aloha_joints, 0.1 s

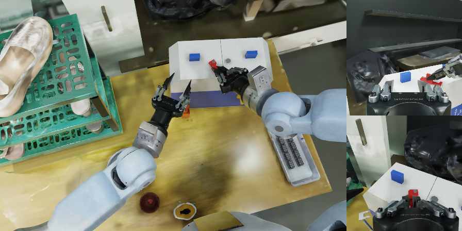R joints -104 -38 59 131 122 4 36, 513 -150 334, 75 24 -62, 30 -95 0, 8. L joints 25 -43 27 -128 -61 21 -31, 493 -39 366, 76 -61 -22, -62 -78 1, 52. Camera 170 71 1178, 26 -7 -96, -26 -97 0
[0.442, -0.758, 0.477, -2.240, -1.058, 0.367, -0.540, 0.50, -1.818, -0.655, 1.024, 2.280, 2.124, 0.076, 0.636, 0.08]

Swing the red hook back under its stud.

[0.442, -0.758, 0.477, -2.240, -1.058, 0.367, -0.540, 0.50, -1.757, -0.569, 0.945, 2.231, 1.986, -0.037, 0.431, 0.02]
